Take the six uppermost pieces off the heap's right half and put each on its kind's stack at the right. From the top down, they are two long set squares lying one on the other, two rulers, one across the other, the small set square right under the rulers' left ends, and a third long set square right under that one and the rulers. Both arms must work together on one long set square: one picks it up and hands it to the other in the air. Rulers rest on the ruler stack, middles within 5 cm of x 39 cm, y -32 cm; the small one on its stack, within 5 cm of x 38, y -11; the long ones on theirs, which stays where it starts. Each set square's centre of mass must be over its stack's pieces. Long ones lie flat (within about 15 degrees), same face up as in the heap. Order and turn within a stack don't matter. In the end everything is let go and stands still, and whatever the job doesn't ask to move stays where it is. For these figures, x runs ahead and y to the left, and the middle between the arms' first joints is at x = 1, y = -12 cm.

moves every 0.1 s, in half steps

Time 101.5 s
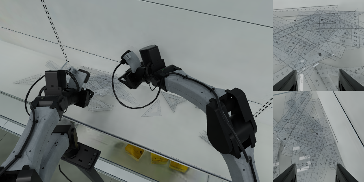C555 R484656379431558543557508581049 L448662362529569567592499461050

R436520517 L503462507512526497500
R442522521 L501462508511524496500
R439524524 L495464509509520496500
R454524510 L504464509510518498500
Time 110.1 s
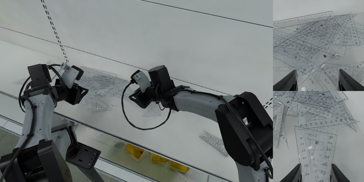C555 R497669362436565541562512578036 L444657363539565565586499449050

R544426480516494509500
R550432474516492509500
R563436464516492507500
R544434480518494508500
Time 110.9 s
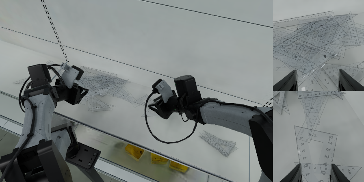C555 R516667350436564542562511578036 L444657363539565565586499449050

R541442479518492508500
R548446470517492506500
R564450462517492506500
R543448479517492506500
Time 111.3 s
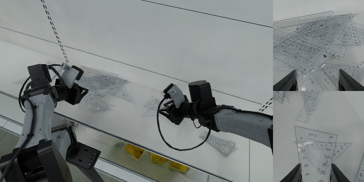C555 R526667344436564543562510577036 L444657363539565565586499449050

R541450477517490506500
R546456469516490507500
R562458460515492505500
R541456473515492505500
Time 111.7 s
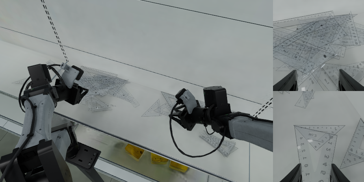C555 R536666338436564543563510577036 L444657363539565565586499449050

R539456474517490504500
R548460468517490504500
R564464460517492504500
R540462476519490503500
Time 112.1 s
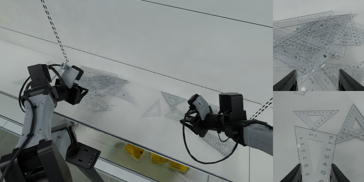C555 R546666332437564544563510577036 L444657363539565565586499449050

R537462474519488503500
R545464467517488504500
R561466459517490504500
R538462476521488505500
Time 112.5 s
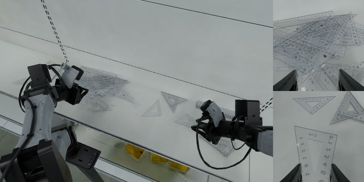C555 R556666326437564544564511576036 L444657363539565565586499449050

R536462477523486504500
R546466469520486503500
R560468461522488502500
R539464478526488500500
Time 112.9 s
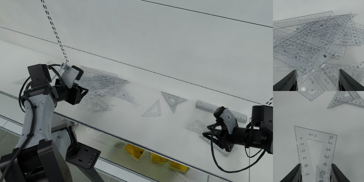C555 R565667319436564543564513576036 L444657363539565565586499449050

R538466481528486500500
R547468473525486499500
R564470470525488499500
R562480484531488496500
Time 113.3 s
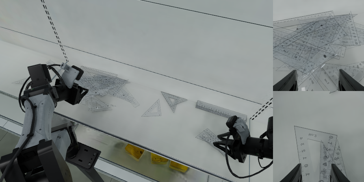C555 R573668310434564541563517576036 L444657363539565565586499449050

R558488501536486494500
R544488508534486493500
R533492513531488492500
R527494519529490493500
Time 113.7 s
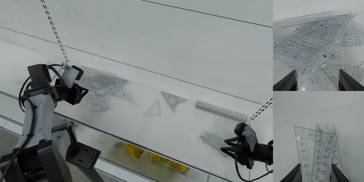C555 R579672307434562541560512579036 L444657363539565565586499449050

R523498521524494495500
R521498520521496498500
R518494519519498499500
R516488518519498499500
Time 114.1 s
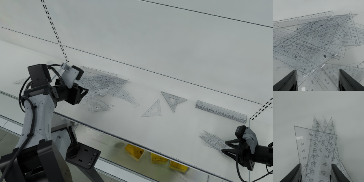C555 R581675307433562542559510580036 L444657363539565565586499449050

R514488518517498500500
R513490516517498500500
R515494516516498498500
R516492518516500498500
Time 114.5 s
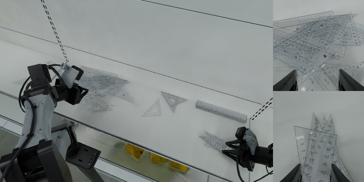C555 R582677307433561542558508581036 L444657363539565565586499449050

R513488516514500499500
R510488513513500499500
R510488513510500498500
R510488513510500498500
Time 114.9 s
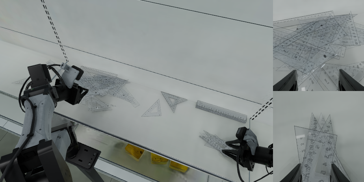C555 R582677308433560543558507581036 L444657363539565565586499449050

R510488513510500498500
R510486513510500498500
R510488513510500498500
R509488512508500499500
R507488512508500499500
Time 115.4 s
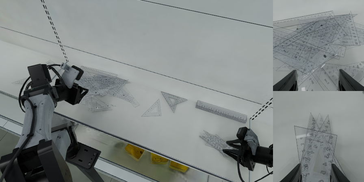C555 R583677308433560544558505581036 L444657363539565565586499449050

R504490509
R502492506
R501494504
R501496504
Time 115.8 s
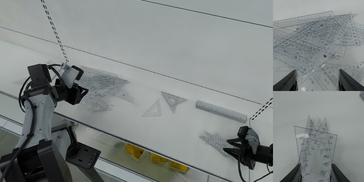C555 R583676309433559545558504581036 L444657363539565565586499449050

hold
hold
R501498502499500498515
R503498501499500498515
